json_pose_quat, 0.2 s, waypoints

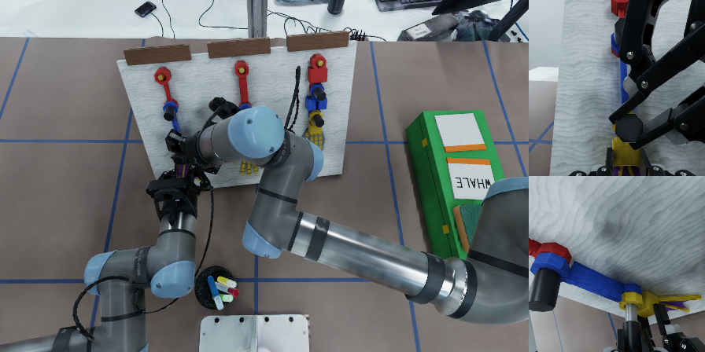R 476 168 173, 20 60 -77, -34 -70 -63, 21. L 485 175 112, 92 10 -37, 11 -99 0, 30. Camera 199 -14 797, 34 -2 -94, -1 -100 2
{"right": {"position": [0.476, 0.168, 0.173], "rotation": [0.336, -0.920, 0.199, -0.036], "gripper": 0.021}, "left": {"position": [0.485, 0.175, 0.112], "rotation": [0.029, -0.828, -0.046, -0.559], "gripper": 0.030}}

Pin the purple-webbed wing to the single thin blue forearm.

{"right": {"position": [0.480, 0.168, 0.171], "rotation": [0.336, -0.920, 0.200, -0.037], "gripper": 0.005}, "left": {"position": [0.485, 0.174, 0.113], "rotation": [0.029, -0.827, -0.045, -0.559], "gripper": 0.014}}
